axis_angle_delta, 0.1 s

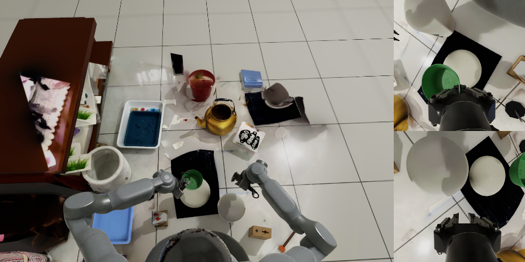R 461 -228 189, 14 22 -97, 55 80 26, 24. L 445 55 204, 20 -27 -94, -57 75 -34, 4. Camera 66 -1 1542, 48 -2 -88, -4 -100 0

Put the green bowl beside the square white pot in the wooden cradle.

right position: -1.2 -2.3 -0.9; rotation: -0.55 0.46 -0.69 1.4; gripper: 2.4
left position: -1.7 1.4 0.8; rotation: -0.04 0.02 1.00 1.9; gripper: 0.0
